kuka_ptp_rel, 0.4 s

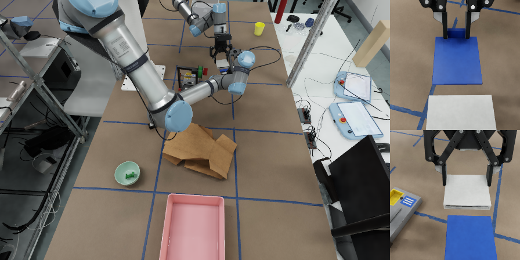R joints 51 -51 72 -38 146 -25, 552 -126 162, -15 57 -81, 97 26 1, 30. L joints -38 -132 -86 -124 -118 -1, 511 18 149, 12 -45 -88, -97 -25 0, 78. Camera 413 -1115 1010, -4 57 -82, 100 6 0

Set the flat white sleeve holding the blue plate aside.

R: PTP_REL {A1 -1.16, A2 0.97, A3 0.24, A4 -0.74, A5 -1.11, A6 0.59}
R: GRIP(0.0)
L: PTP_REL {A1 -0.04, A2 -0.06, A3 0.06, A4 -0.01, A5 -0.08, A6 -0.02}
L: GRIP(68.2)
